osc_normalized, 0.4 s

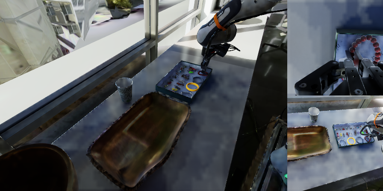R 532 -306 24, -1 -2 -100, -18 98 -1, 11. Camera 203 568 574, 54 -53 -66, -72 -69 -4

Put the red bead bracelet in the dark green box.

[-0.011, 0.007, -0.021, -0.002, 0.000, -0.003, 0.99]
